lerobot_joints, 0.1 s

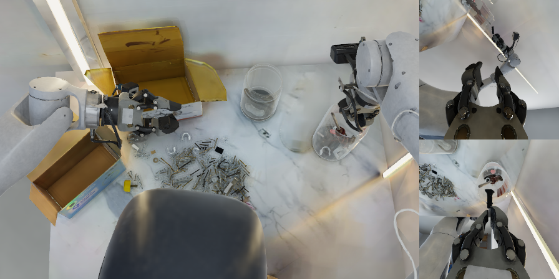R joints 43 -63 -55 -70 44 7 71, 505 -274 252, -1 0 -100, 26 -96 0, 4. L joints 48 -40 -49 -92 -82 39 -42, 441 92 279, 15 -97 -18, 72 -1 69, 25. Camera 89 -36 1273, 30 5 -95, 16 -99 0
{"right_j1.pos": 42.9, "right_j2.pos": -63.2, "right_j3.pos": -55.3, "right_j4.pos": -70.3, "right_j5.pos": 44.1, "right_j6.pos": 6.5, "right_j7.pos": 71.3, "right_grip.pos": 3, "left_j1.pos": 47.8, "left_j2.pos": -40.1, "left_j3.pos": -48.7, "left_j4.pos": -92.2, "left_j5.pos": -82.5, "left_j6.pos": 39.1, "left_j7.pos": -41.8, "left_grip.pos": 21}

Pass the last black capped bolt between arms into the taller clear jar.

{"right_j1.pos": 42.2, "right_j2.pos": -62.4, "right_j3.pos": -55.8, "right_j4.pos": -69.0, "right_j5.pos": 43.6, "right_j6.pos": 5.1, "right_j7.pos": 71.2, "right_grip.pos": 0, "left_j1.pos": 47.7, "left_j2.pos": -40.1, "left_j3.pos": -48.7, "left_j4.pos": -92.1, "left_j5.pos": -82.4, "left_j6.pos": 39.0, "left_j7.pos": -41.8, "left_grip.pos": 22}
